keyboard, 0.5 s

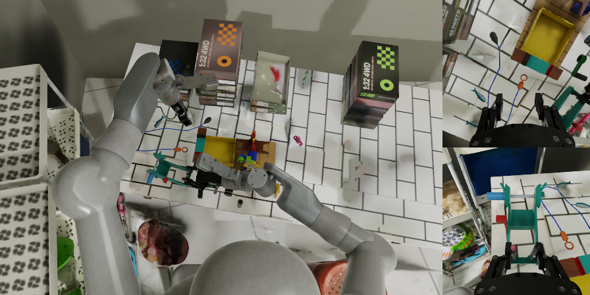R -83 1106 361, -84 47 26, 29 -1 96, 33. L -96 1020 526, 22 97 8, 34 0 -94, 45. Camera 1236, 1 93 38, 100 -2 0

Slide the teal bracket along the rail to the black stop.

R> d59 r12 w5 k1 q6 l4 x12
